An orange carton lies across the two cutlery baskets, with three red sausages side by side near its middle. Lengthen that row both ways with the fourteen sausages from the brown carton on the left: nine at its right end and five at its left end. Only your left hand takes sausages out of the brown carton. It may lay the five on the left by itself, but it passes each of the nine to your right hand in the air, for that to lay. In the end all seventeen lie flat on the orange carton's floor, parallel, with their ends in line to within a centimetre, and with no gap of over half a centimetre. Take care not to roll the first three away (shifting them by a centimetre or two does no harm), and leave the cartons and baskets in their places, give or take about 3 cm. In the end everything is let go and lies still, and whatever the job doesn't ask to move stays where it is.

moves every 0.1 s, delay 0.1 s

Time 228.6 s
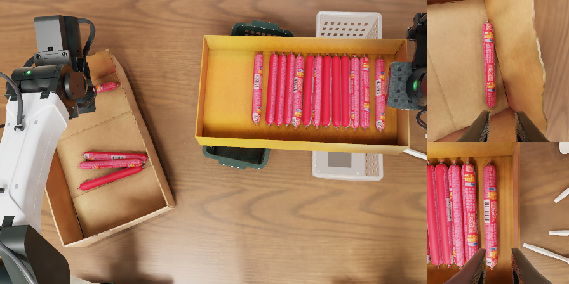C576 R564675310502594534600501491020 L416686321466587535488459590021

L492507500498498502500
L492507500498498502500
L492507499498498502500
L492507499497498502500
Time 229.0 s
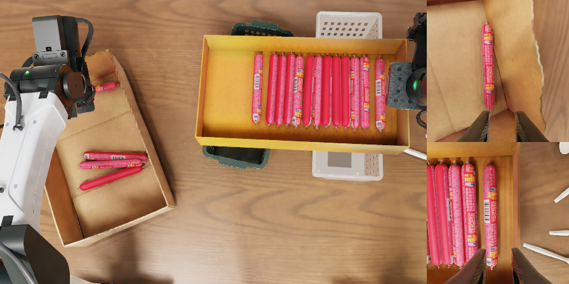C576 R564675310502594534600501491020 L415686321466587535487459590021

L493506498498498502500
L495503499
L497500499
hold
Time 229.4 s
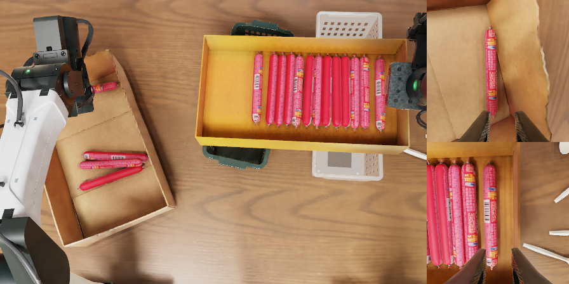C576 R564675310502594534600501491020 L414688321464587533487460591021

hold
hold
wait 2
L496514503498500498500
L491528505496500497500
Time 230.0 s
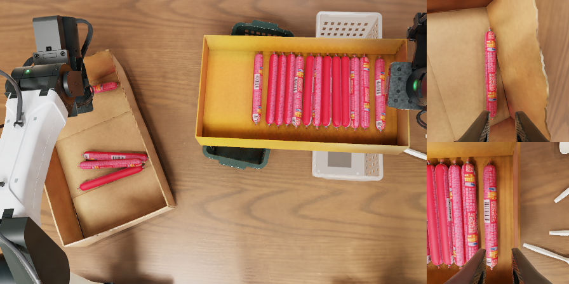C576 R564675310502594534600501491020 L413688321463587533486460590021

L488541506493500496500
L494533504494502496500
L496531506495503496500
L496529509497504496500
